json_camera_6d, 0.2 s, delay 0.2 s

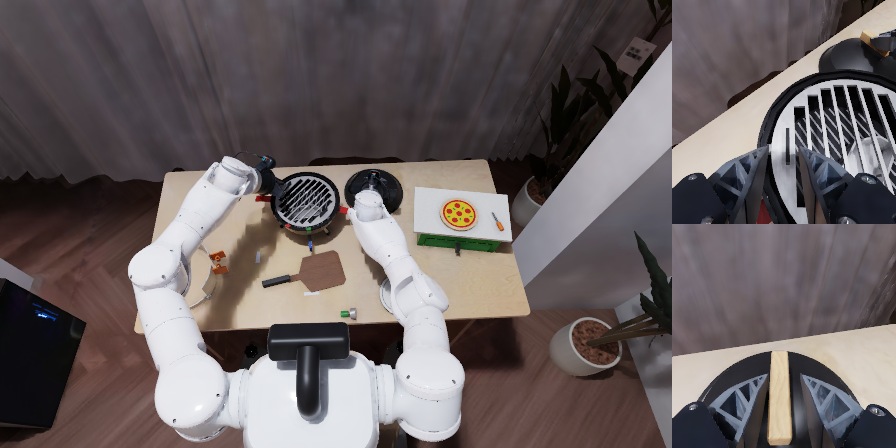R 136 -146 1397, 17 -48 86, 98 14 -11, 27. L -173 -125 1301, 42 -5 91, 76 56 -32, 23. Camera 1224, -1 -50 -87
{"right": {"position": [0.136, -0.146, 1.397], "rotation": [0.070, -0.865, -0.496, 0.983, 0.144, -0.111], "gripper": 0.027}, "left": {"position": [-0.173, -0.125, 1.301], "rotation": [0.493, -0.827, -0.270, 0.763, 0.560, -0.323], "gripper": 0.023}}

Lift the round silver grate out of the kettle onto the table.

{"right": {"position": [0.128, -0.135, 1.376], "rotation": [0.072, -0.863, -0.500, 0.985, 0.142, -0.103], "gripper": 0.028}, "left": {"position": [-0.167, -0.124, 1.318], "rotation": [0.496, -0.826, -0.267, 0.763, 0.562, -0.321], "gripper": 0.024}}
